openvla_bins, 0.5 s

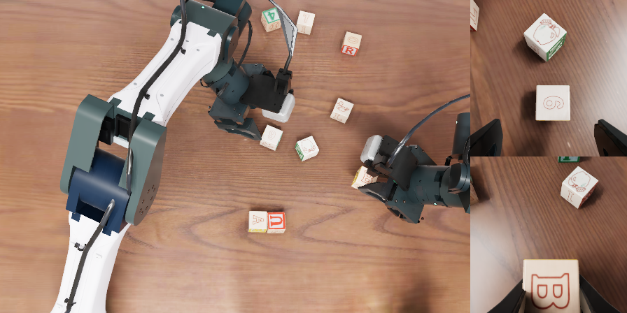R 217 41 852, -60 -1 80, 43 -85 31, 29. L 46 -62 893, 51 50 70, -40 86 -32, 60. Camera 894, 2 -32 -95

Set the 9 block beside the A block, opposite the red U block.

128 128 128 128 128 128 24 134 138 144 125 133 125 162
